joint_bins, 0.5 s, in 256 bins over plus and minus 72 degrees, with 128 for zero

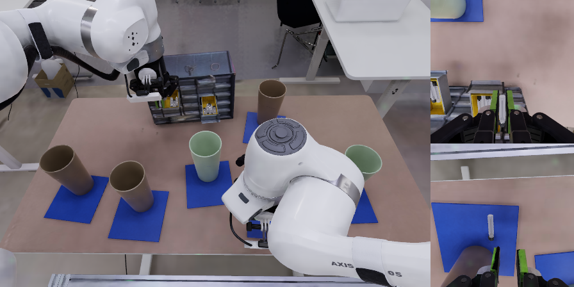R joints 53 -21 3 -151 -3 132 -117, 242 -86 95, 6 -1 -100, 6 100 -1, 23. L joints -72 4 50 -108 -2 113 154, 538 176 197, 4 1 -100, -11 99 0, 8. Camera -2 1 717, 60 2 -80, 0 -100 -2

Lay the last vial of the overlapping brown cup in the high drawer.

126 128 127 117 127 140 127 69 135 141 125 141 118 124 133 0
